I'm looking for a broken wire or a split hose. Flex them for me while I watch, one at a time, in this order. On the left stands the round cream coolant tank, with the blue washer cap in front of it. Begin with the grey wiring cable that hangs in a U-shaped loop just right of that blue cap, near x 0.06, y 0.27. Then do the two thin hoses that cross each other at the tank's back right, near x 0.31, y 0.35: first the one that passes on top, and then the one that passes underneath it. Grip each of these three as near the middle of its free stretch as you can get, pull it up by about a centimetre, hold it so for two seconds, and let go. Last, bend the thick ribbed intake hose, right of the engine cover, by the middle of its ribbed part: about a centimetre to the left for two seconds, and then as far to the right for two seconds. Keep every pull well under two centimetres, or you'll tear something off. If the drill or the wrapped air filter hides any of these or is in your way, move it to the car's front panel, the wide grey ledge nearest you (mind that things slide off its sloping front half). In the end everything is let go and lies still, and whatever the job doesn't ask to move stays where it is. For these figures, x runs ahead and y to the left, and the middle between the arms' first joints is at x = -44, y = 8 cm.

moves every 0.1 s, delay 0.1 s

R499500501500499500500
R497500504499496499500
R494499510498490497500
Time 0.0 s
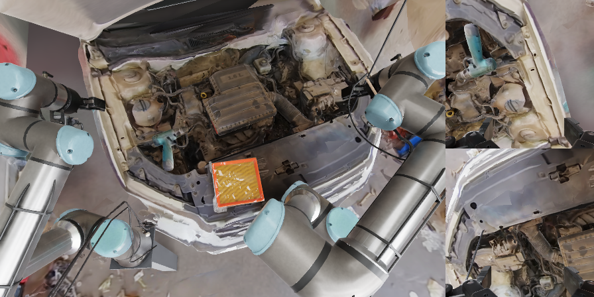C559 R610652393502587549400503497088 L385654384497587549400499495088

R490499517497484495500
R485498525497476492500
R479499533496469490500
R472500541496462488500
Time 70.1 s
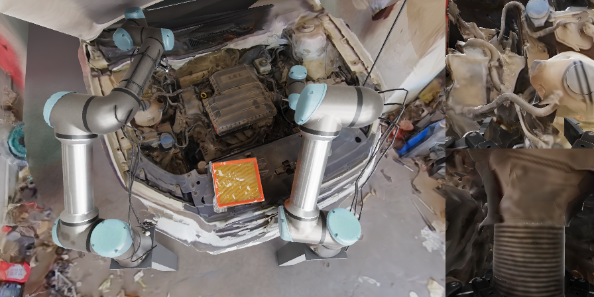C559 R588764466509599508422512438076 L414713480508599486404504473088

R495499496
R495499496
R495499496
R495500496
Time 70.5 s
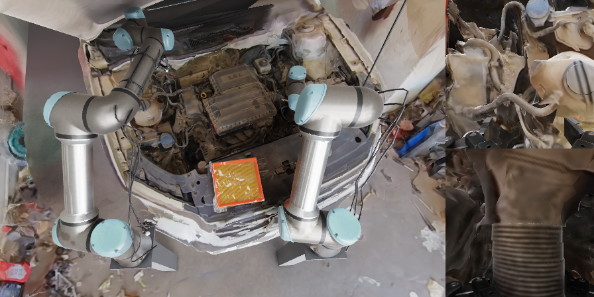C559 R587764466509599508422512438076 L414713480508599486404504473088

R495500496
R495500496
R495500496
R495500495
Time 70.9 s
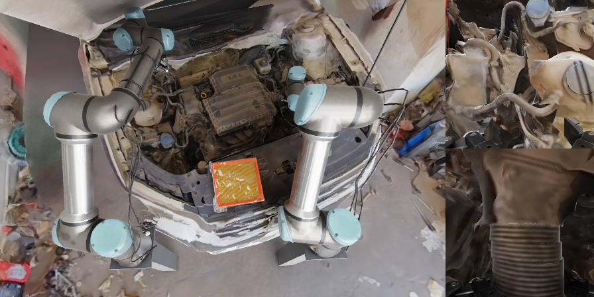C559 R587764465509599508422512438076 L414713480508599486404504473088

R494500495
R494500495
R494500495
R494500495
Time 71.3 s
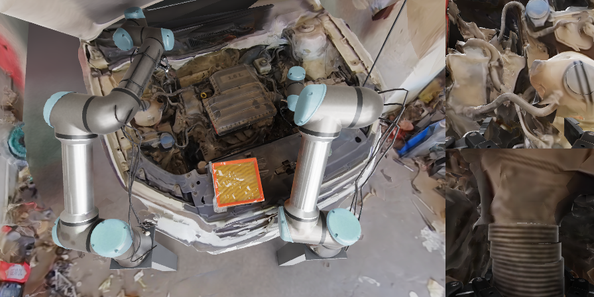C559 R586763465509599508422512438076 L414713480508599486404504473088

R495501496
R495501496
R496501496
R496501497
R496501497
R496501497
R496501497
R496501497
R496501497
R496501497
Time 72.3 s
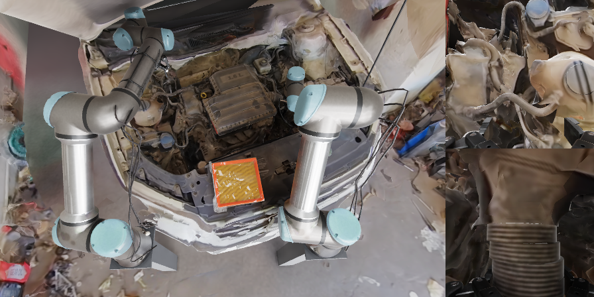C559 R586763465509599508422512438076 L414713480508599486404504473088

R496501497
R496501497
R496501497
R496501497
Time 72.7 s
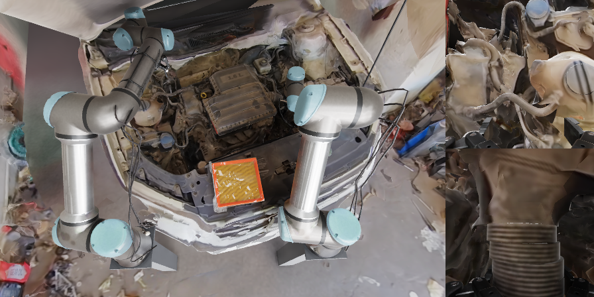C559 R586763465509599508422513438076 L414713480508599486404504473088

R496501497
R496501497
R496501497
R496501497
